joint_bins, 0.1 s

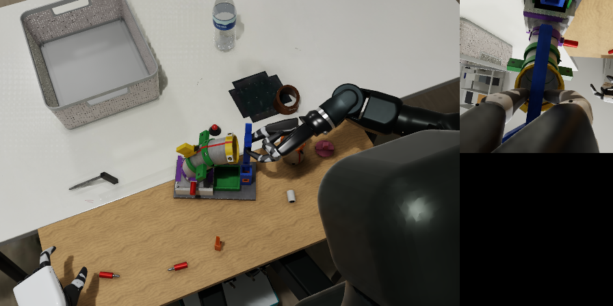R joints -64 -45 66 14 -129 9 -59, 464 -48 176, 42 80 -43, -91 39 -16, 13, tips -22 58 215, -15 89 209, -21 60 145, -42 70 137, -64 81 133. L joints 9 36 10 -17 33 7 -2, 392 388 112, 72 -54 -44, 69 54 49, 67, tips 22 72 187, 15 156 183, 26 99 132, 45 106 120, 66 117 112. Camera -4 184 1107, 44 -18 -88, -38 -93 0

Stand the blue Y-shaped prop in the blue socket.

129 129 128 129 127 130 128 0 128 128 128 128 128 128 128 128 128 128 128 128 128 128 128 128 128 128 128 128 128 128 177 128 128 128 128 128 128 128 128 128 128 128 128 128 128 128
